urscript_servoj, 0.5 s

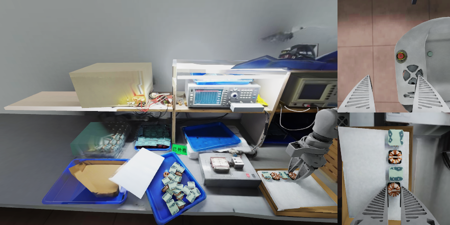R joints 58 -63 -151 -57 23 17 55, 480 -596 78, 3 -4 -100, 100 0 3, 32. L joints 99 5 -1 -118 0 63 -1, 88 273 -229, 10 5 -99, -7 -100 -6, 119. Base. Camera 46 25 676, 87 0 -49, 0 -100 0
servoj([1.0046, -1.1066, -2.6400, -0.9890, 0.3933, 0.2962, 0.9603]) # right
rq_move(186) # right
servoj([1.7242, 0.0944, -0.0110, -2.0526, 0.0074, 1.1015, -0.0156]) # left
rq_move(2) # left
set_base([0.000, 0.000, 0.0000])

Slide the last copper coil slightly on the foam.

servoj([0.9564, -1.0754, -2.6184, -0.9346, 0.4173, 0.3175, 0.9652]) # right
rq_move(202) # right
